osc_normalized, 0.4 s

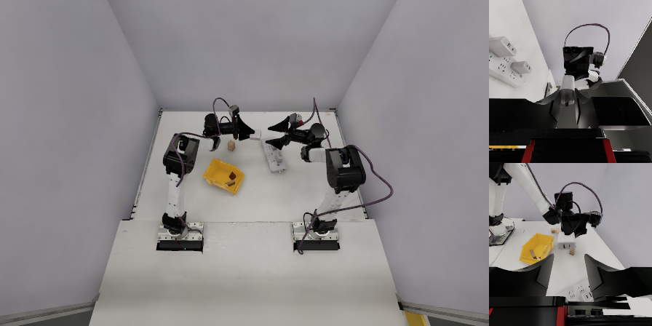R 385 -100 229, 19 98 8, 97 -20 10, 69. L 403 -17 224, 4 -100 7, -8 7 99, 29. Camera -184 18 974, 49 0 -87, 0 -100 0

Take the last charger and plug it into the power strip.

[0.002, 0.000, -0.001, -0.003, -0.011, -0.001, -0.51, 0.000, 0.001, -0.001, 0.000, 0.000, 0.000, 1.00]
